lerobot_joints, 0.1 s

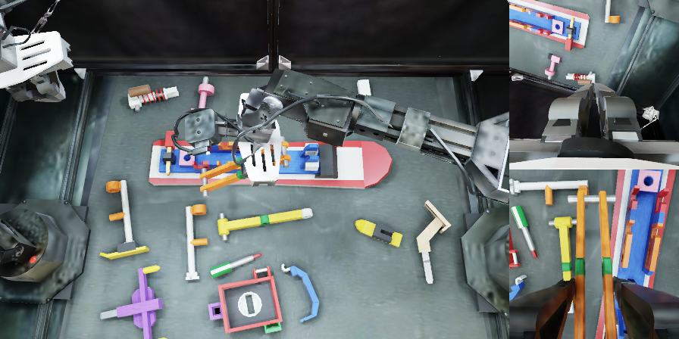R joints -20 24 -22 11 76 -27, 133 36 166, -9 23 -97, 99 12 -6, 33. L joints 57 -29 17 0 89 -49, 199 334 285, 18 -12 -98, -24 96 -16, 0. Camera -127 -7 849, 35 5 -94, 3 -100 -4
{"right_j1.pos": -19.7, "right_j2.pos": 24.5, "right_j3.pos": -22.5, "right_j4.pos": 10.8, "right_j5.pos": 75.8, "right_j6.pos": -26.9, "right_grip.pos": 54, "left_j1.pos": 56.5, "left_j2.pos": -29.0, "left_j3.pos": 17.1, "left_j4.pos": 0.1, "left_j5.pos": 89.1, "left_j6.pos": -48.7, "left_grip.pos": 0}

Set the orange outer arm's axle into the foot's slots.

{"right_j1.pos": -21.9, "right_j2.pos": 25.1, "right_j3.pos": -25.6, "right_j4.pos": 8.2, "right_j5.pos": 78.9, "right_j6.pos": -25.4, "right_grip.pos": 0, "left_j1.pos": 56.5, "left_j2.pos": -29.0, "left_j3.pos": 17.1, "left_j4.pos": 0.1, "left_j5.pos": 89.1, "left_j6.pos": -48.7, "left_grip.pos": 0}
